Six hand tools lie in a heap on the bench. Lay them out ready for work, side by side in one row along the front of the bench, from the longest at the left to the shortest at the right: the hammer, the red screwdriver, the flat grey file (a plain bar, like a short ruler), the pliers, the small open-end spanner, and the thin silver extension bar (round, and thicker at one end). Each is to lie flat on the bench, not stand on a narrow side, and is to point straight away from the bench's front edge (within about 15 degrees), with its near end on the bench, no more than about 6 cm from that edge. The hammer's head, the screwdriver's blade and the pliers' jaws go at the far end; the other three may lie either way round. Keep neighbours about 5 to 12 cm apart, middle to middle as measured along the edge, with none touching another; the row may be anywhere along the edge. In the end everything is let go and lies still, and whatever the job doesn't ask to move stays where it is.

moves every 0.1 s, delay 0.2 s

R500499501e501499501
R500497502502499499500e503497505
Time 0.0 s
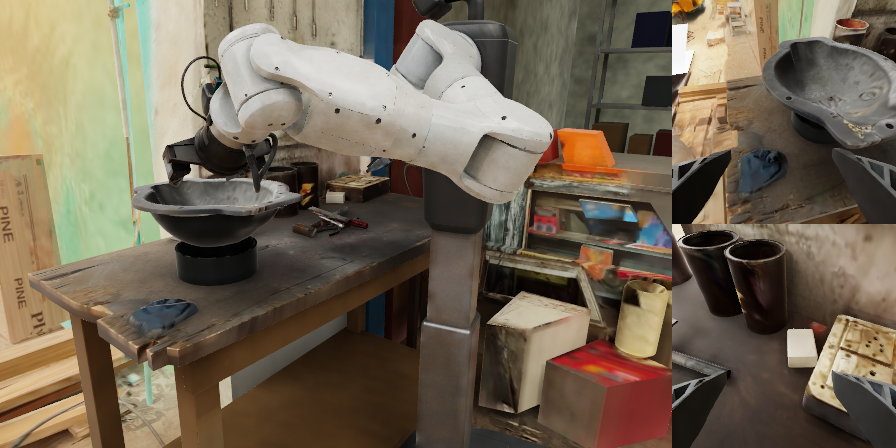C517 R531573650419558505507502600080e620558583 L453539439454558567583500556080e557522412

R500495505505497498500e505494510
R498492507507495497500e508491516
R497489509509494496500e510487522
R497487510511492495500e512483526
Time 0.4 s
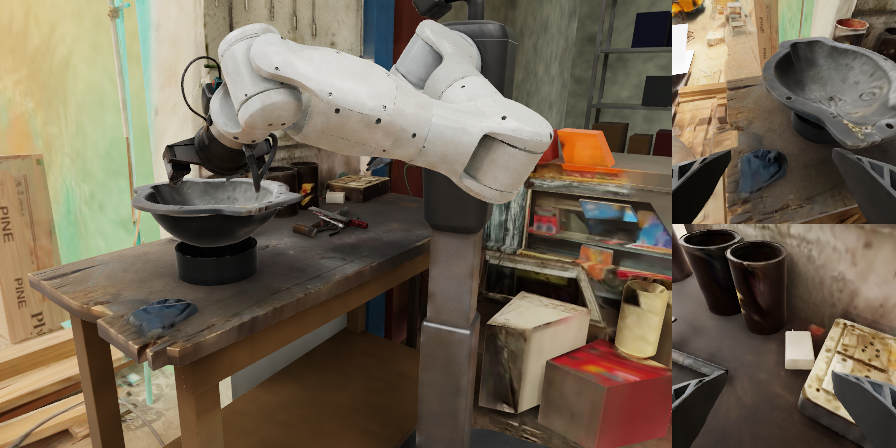C517 R531571652419559505504498600080e622556585 L453539439454558567583500556080e557522412

R495485511512490494500e513479530
R493484511513489494500e513474534
R491482509515487493500e512469536
R489482507515486492500e510464538
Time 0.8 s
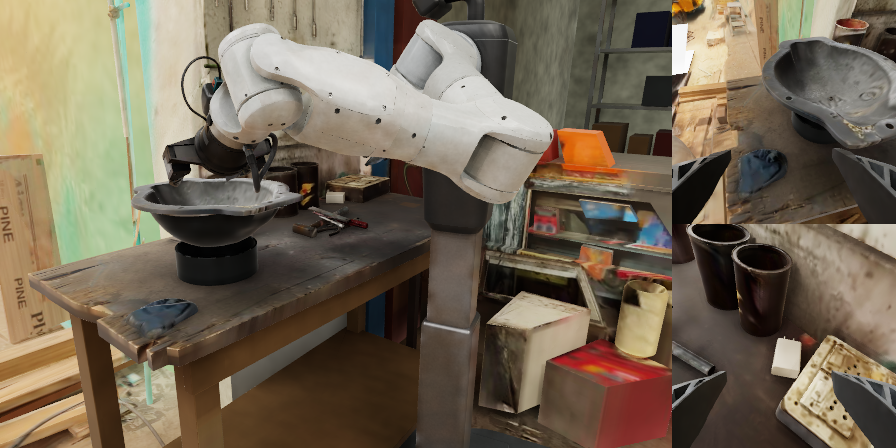C517 R529567655422563504494485599080e626551594 L453539439454558567583500556080e557522412

R486481505516485492500e507460539
R483482501516483491500e503455539
R481483497515482490500e499450539
R479484494516481490500e494447538
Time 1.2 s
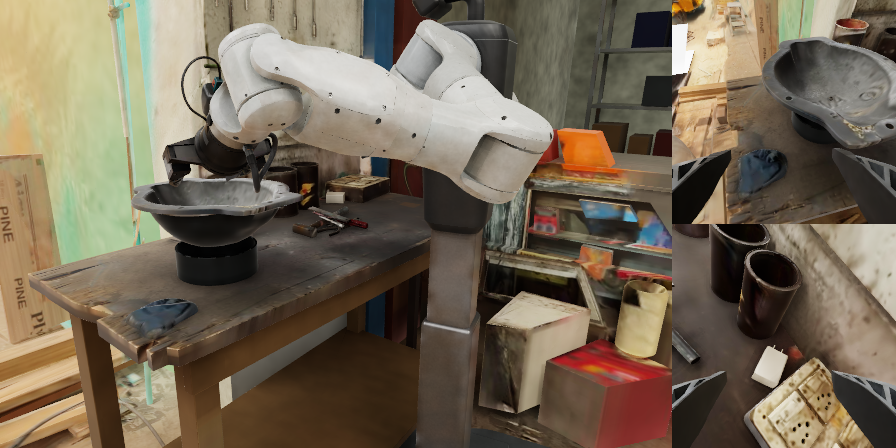C517 R523558657428569503470465588080e629535610 L453539439454558567583500556080e557522412

R477488490515480490500e488444535
R476492485514479489500e482442532
R477495481514479489500e476441528
R476497477513478489500e470440523
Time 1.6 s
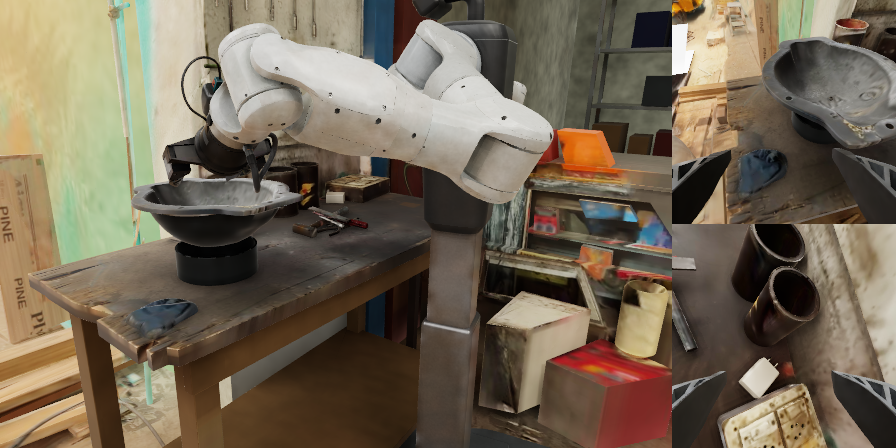C517 R514552653437578499443454568080e626514624 L453539439454558567583500556080e557522412

R478504472511478488500e463441519
R481512469510478487500e458445514
R481508469510479488500e454446508
R481507469510479489500e450449502
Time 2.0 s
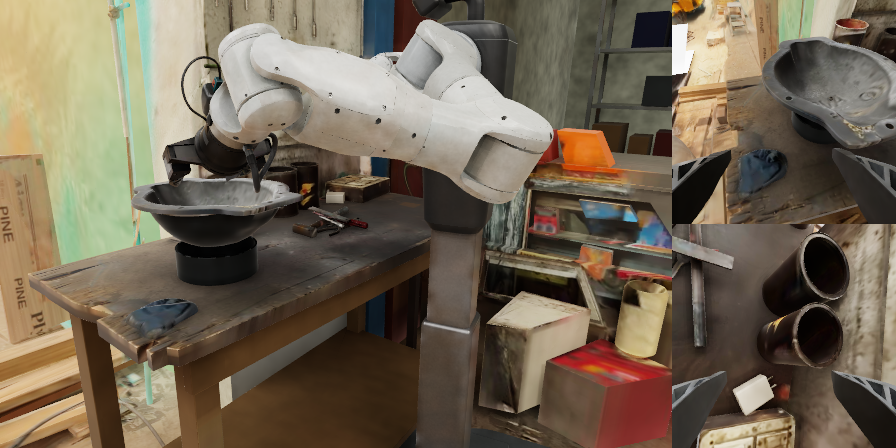C517 R505553643450587494419456539080e614492633 L453539439454558567583500556080e557522412

R486515465508479488500e448455497
R491519465506481487500e447460492
R493520465506482488500e447465488
R496521467506482488500e448470484
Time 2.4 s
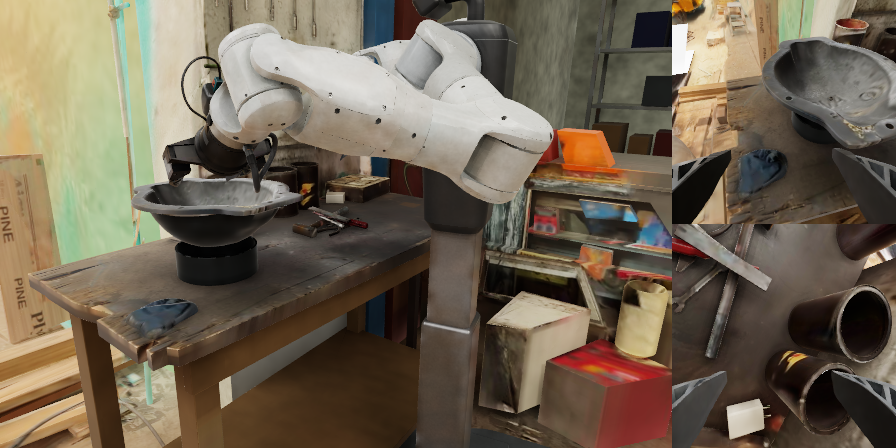C517 R499556631464593492407465513080e598475634 L453539439454558567583500556080e557522412

R499522467505483489500e450475481
R501522469504485490500e453479478
R504521471503486490500e456484477
R504519475503488491500e460488477
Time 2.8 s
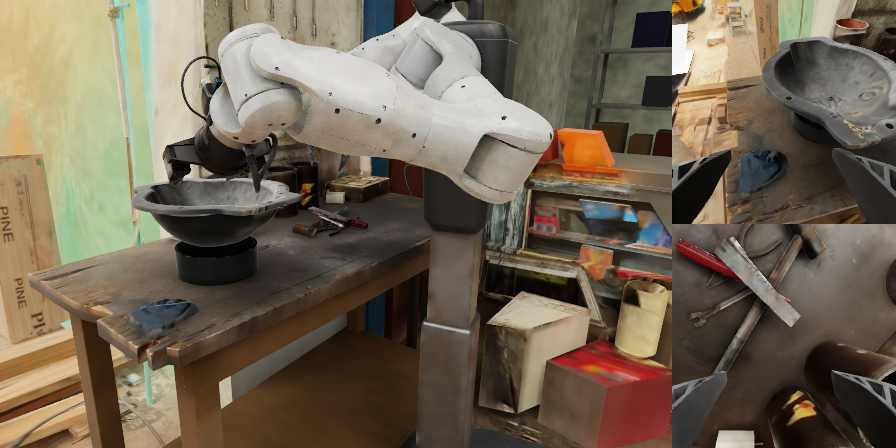C517 R497565615483598491403481485080e576462628 L453539439454558567583500556080e557522412

R504517478503490492500e465491478
R505515480502491493500e470494479
R505513483502492494500e475496482
R504511487502493495500e480498485
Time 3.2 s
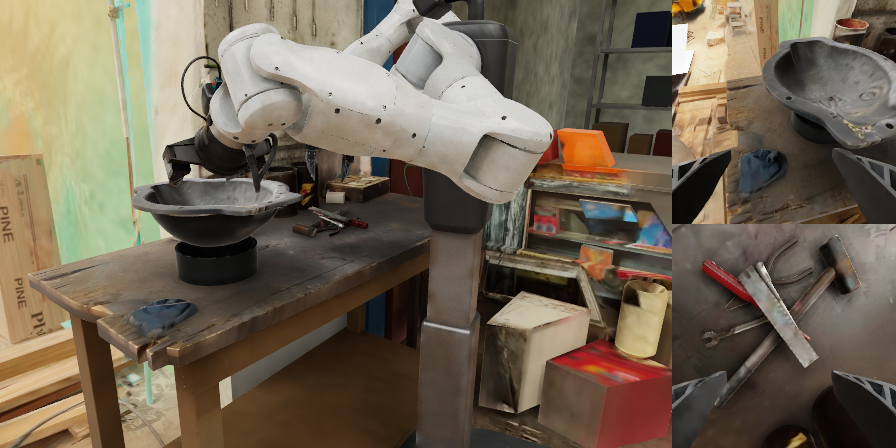C517 R498572605496600492405493469080e561457619 L453539439454558567583500556080e557522412

R503508490501495497500e486499489
R502505495500498498500e492499493
R502502498e496500497
hold
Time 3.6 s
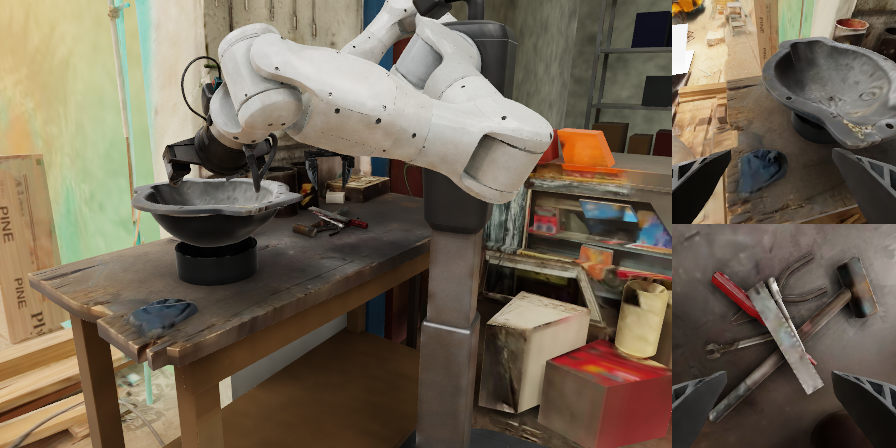C517 R500576600502600493408499462080e554456614 L453539439454558567583500556080e557522412

hold
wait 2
R495503503502496502500e495499495
R484507508506485505500e485497485
R475511510510474507500e476497474
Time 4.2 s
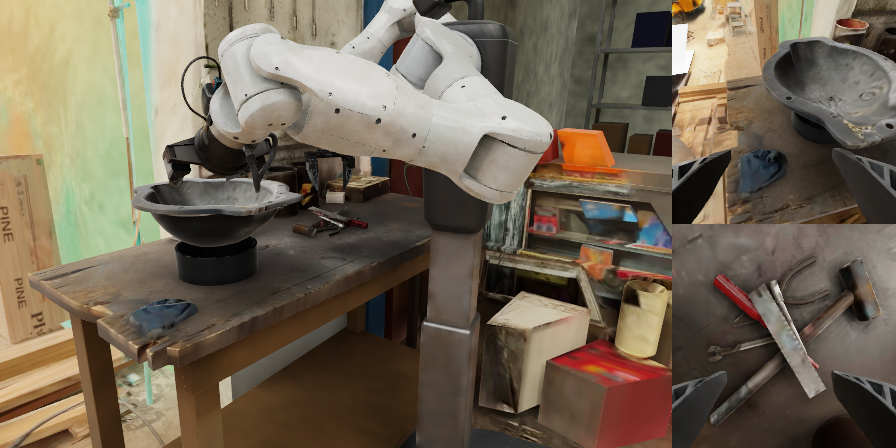C517 R500576600502600494408499461080e552455612 L453539439454558567583500556080e557522412

R474513506510468506500e471497467
R482512500508469502500e473499467
R490507498506479499500e482500476
R496503499503492499500e492500489
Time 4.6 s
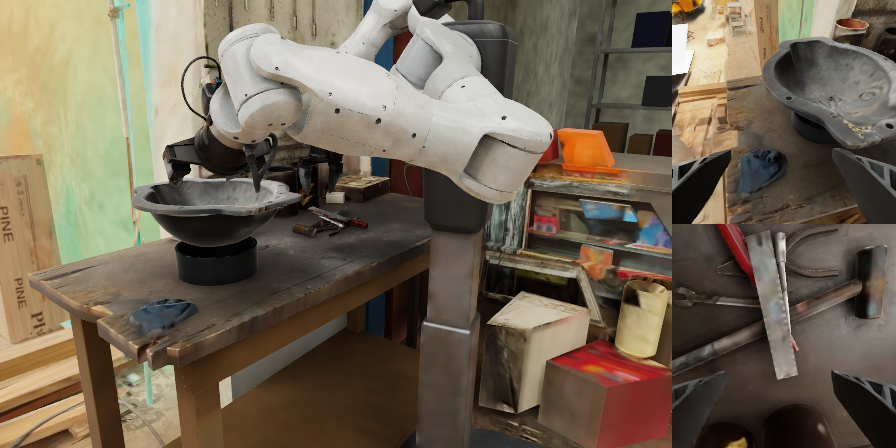C517 R490581603493600504429498429080e545454604 L453539439454558567583500556080e557522412

hold
hold
hold
hold
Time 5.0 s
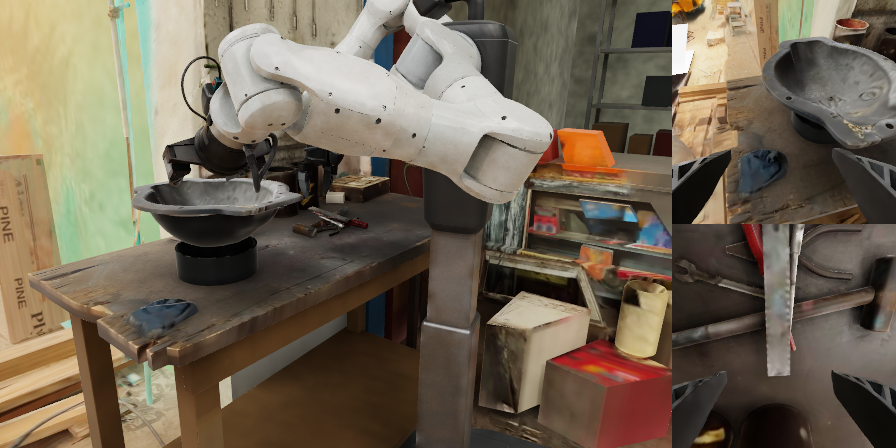C517 R489582603493600507439501421080e541454599 L453539439454558567583500556080e557522412

R499506500500500500460
R499512501500500500460
R500515501500500500473
R500515501500500500492
R500515501
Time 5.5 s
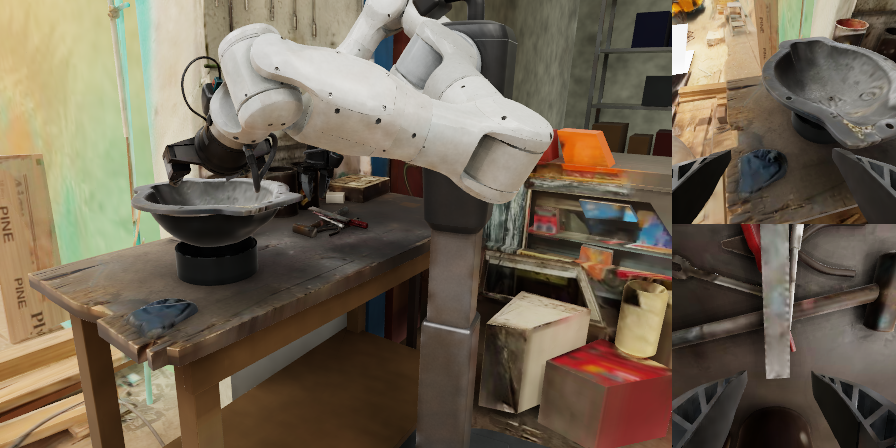C517 R488585603493600507439501421046e540456599 L453539439454558567583500556080e557522412

R500515501
R499515501
R499515501
R500511500
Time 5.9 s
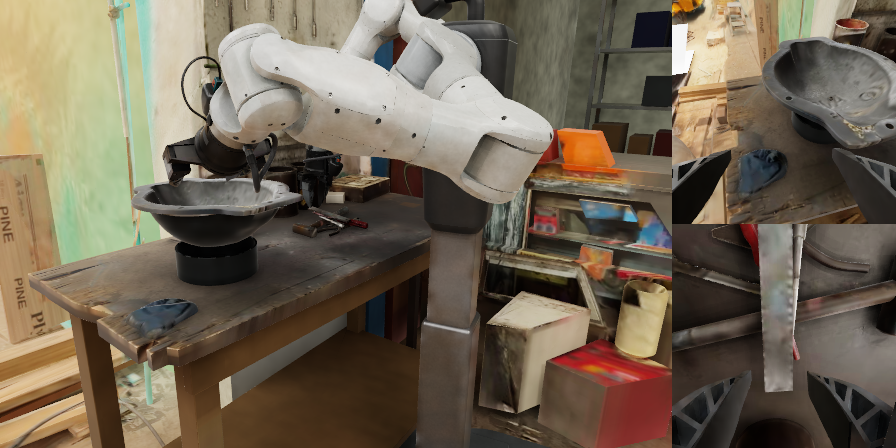C517 R488590604493600507439501421042e537460600 L453539439454558567583500556080e557522412

R501508500
R500503500500500500460
R500501500500500500460
R500500500500500500473
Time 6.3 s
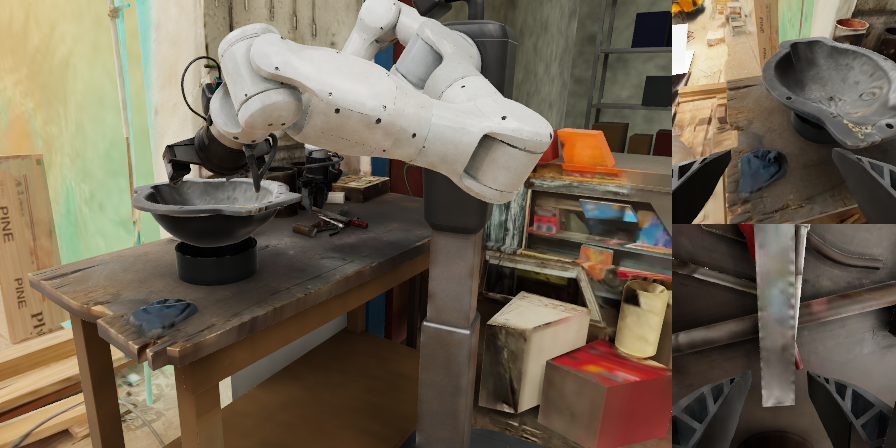C517 R487594604493600507439501421035e535463600 L453539439454558567583500556080e557522412

R500500500500500500478
R500500500500500500478
R500500500500500500478
R500496500
R500491500
R499487500
R499487501
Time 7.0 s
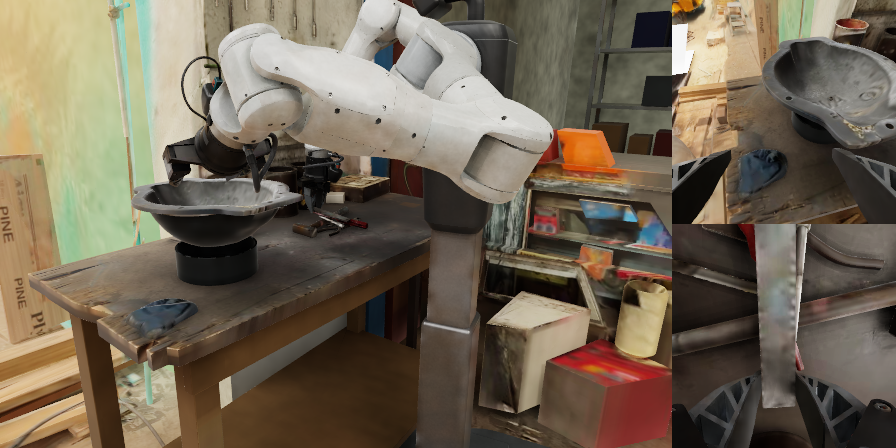C517 R487594604493600507439501421023e535463600 L453539439454558567583500556080e557522412

R501490499
R504494497
R505496496
R504496497
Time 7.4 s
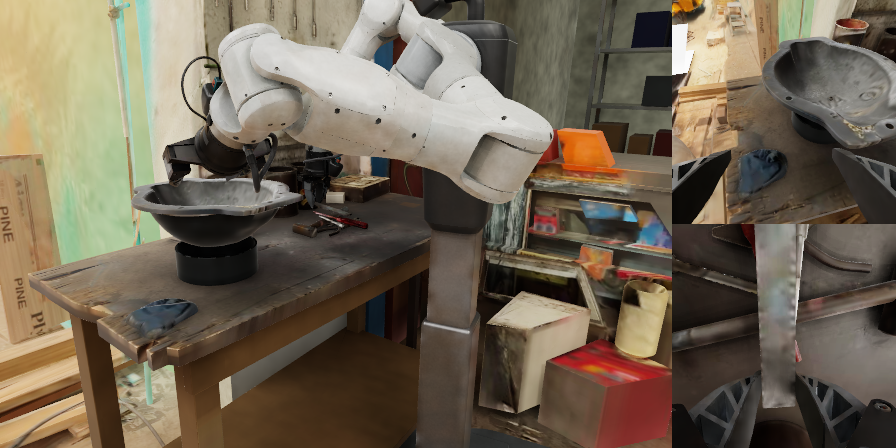C517 R488590603493600507439501421023e537460599 L453539439454558567583500556080e557522412

R503496497
R503496497
R503496497
R503496498
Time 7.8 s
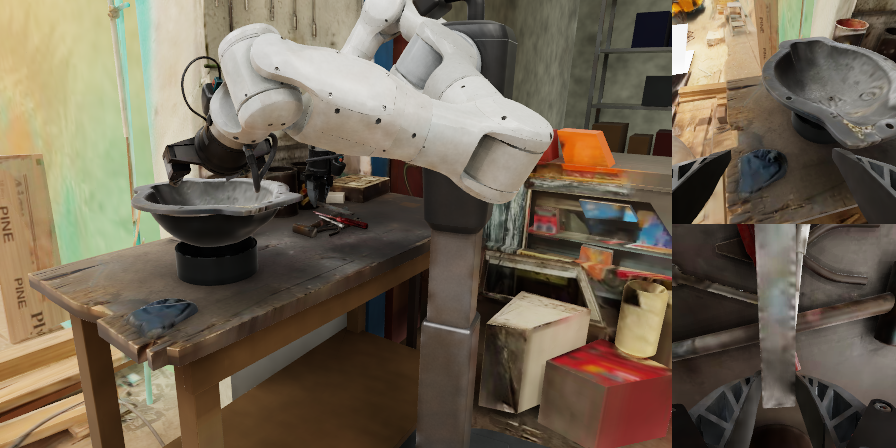C517 R490589602493600507439501421023e538459599 L453539439454558567583500556080e557522412

R503497498
R502497498
R502497498
R502497498
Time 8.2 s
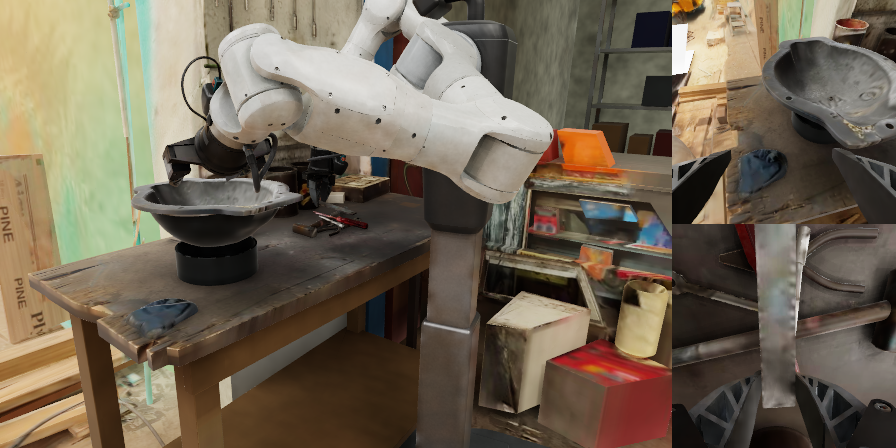C517 R491588601493600507439501421023e539457599 L453539439454558567583500556080e557522412

R503497497
R503496497
R503496498
R502497499
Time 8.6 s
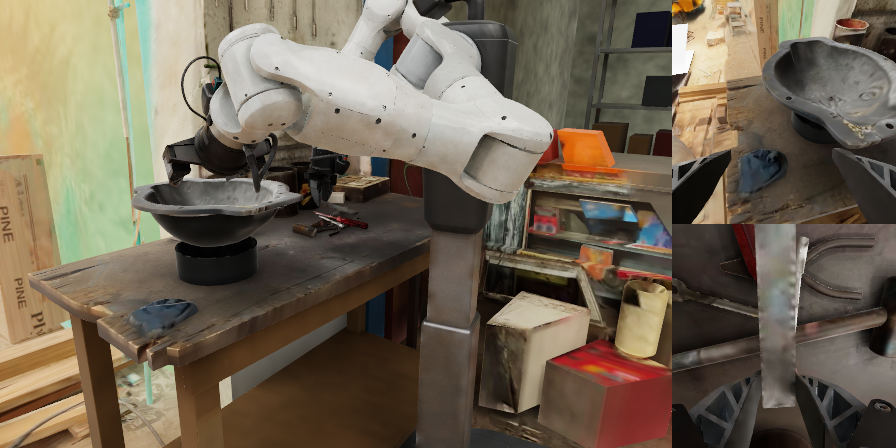C517 R492588600493600507439501421023e539457599 L453539439454558567583500556080e557522412

R501498499
hold
hold
hold
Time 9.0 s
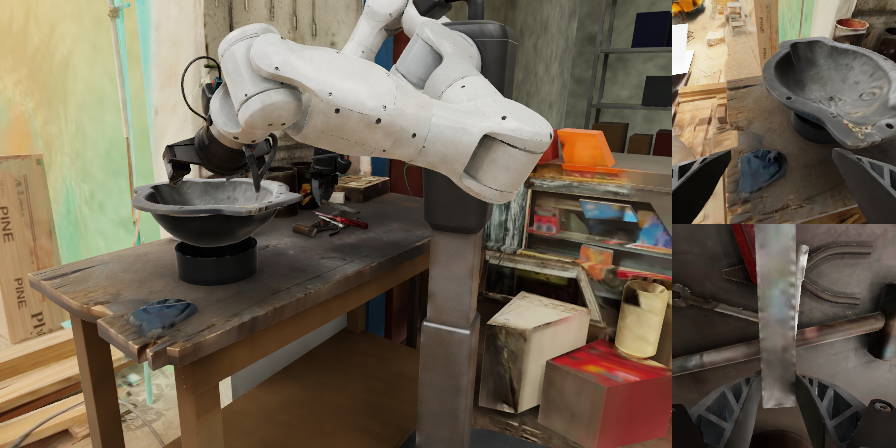C517 R493587599493600507439501421023e540456599 L453539439454558567583500556080e557522412

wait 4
R506504490499500500490e499501499
R524515466496501499490e495502494
R549525443494502496490e490504489
R568527437495501493490e487506486
R570520447497500493490e488506487
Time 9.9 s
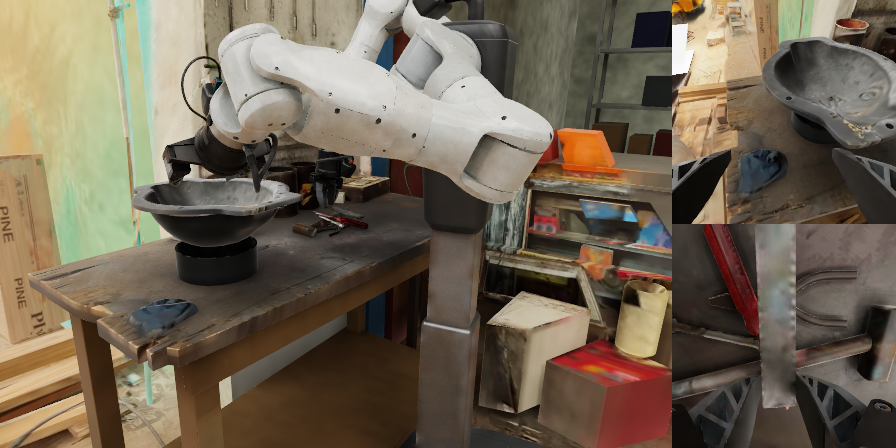C517 R499590590493600504436498423023e539456597 L453539439454558567583500556080e557522412

R551511467499500495490e492504490
R523505486e496502495
R505502496
hold
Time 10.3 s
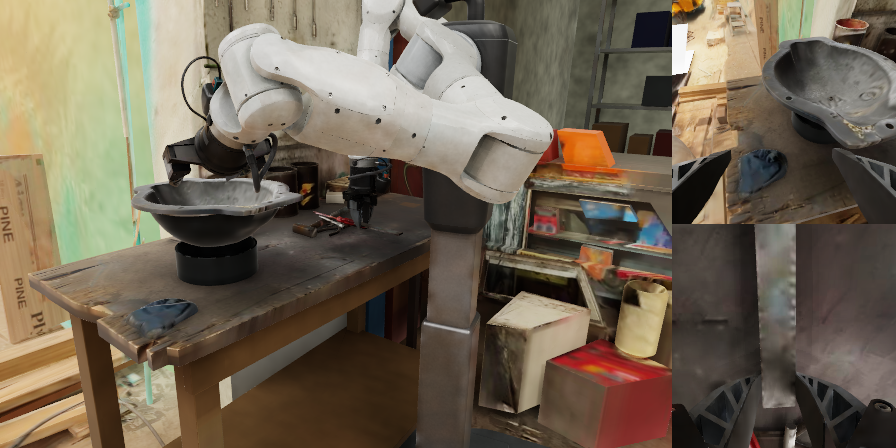C517 R521597573499600500435500424023e536457593 L453539439454558567583500556080e557522412

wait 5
R500504500
R500508500
R501510501
R501510501
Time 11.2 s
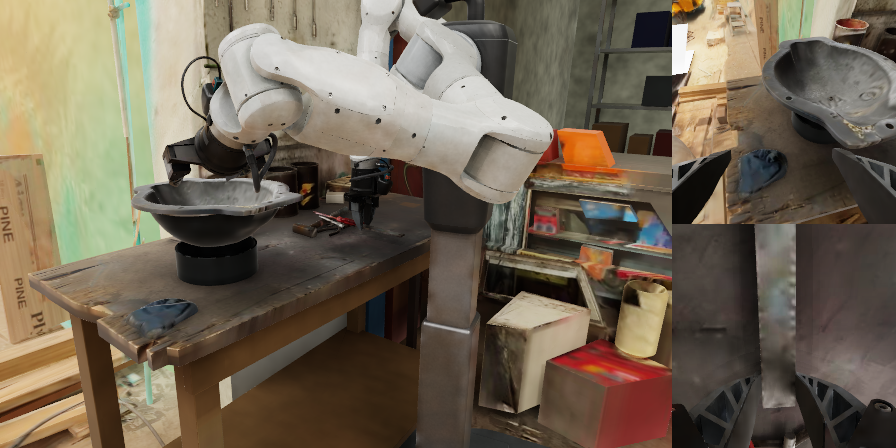C517 R522598572500600500435500424023e535458593 L453539439454558567583500556080e557522412

R501506501
R502505501
R501505501
R501503501500500500515
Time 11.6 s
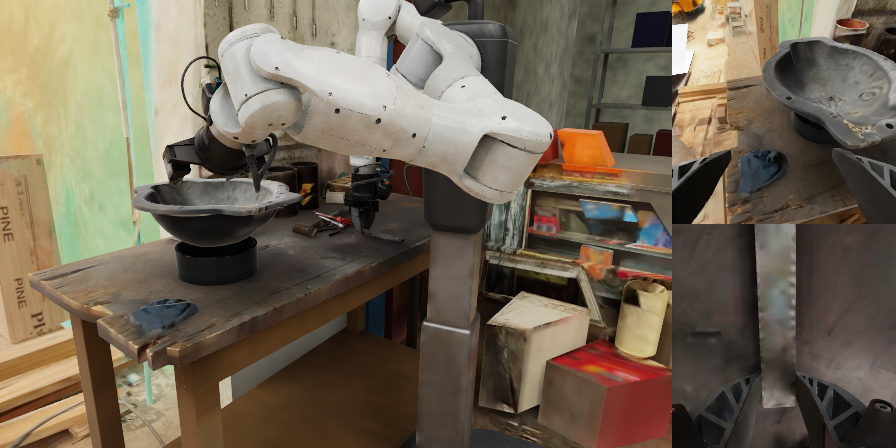C517 R522601572500600500435500424023e533461593 L453539439454558567583500556080e557522412

R500501501500500500515
R500500501500500500512
hold
hold
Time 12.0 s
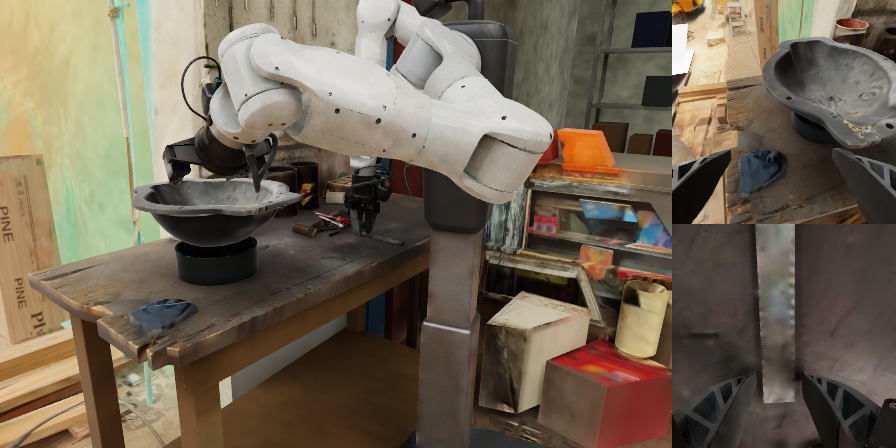C517 R522602572500600500435500424034e532462593 L453539439454558567583500556080e557522412

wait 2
R501497501
R500493500
R500491500
R499491500
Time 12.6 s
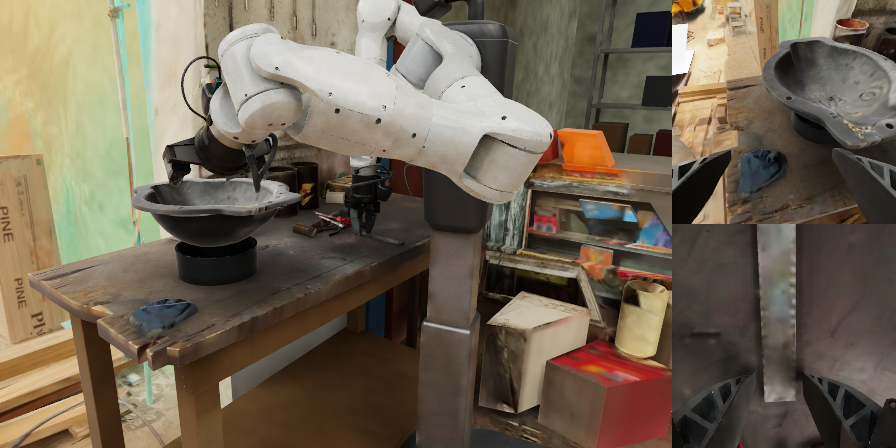C517 R522602572500600500435500424035e532462593 L453539439454558567583500556080e557522412

R500490501
R500489501
R500489500
R499489500
